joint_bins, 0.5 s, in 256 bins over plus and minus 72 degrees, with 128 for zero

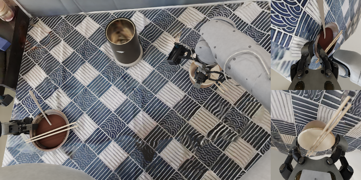R joints -3 -44 -21 -71 -21 -31 55, 457 -326 49, 0 1 -100, 91 -42 0, 114. L joints 68 -12 -24 -96 -12 -21 -23, 258 294 36, 21 -64 -74, -13 -77 63, 8. Camera 146 -206 867, 29 14 -95, 4 -99 -14

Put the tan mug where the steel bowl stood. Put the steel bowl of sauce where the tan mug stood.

128 128 129 128 128 128 128 179 128 128 128 128 128 128 128 0
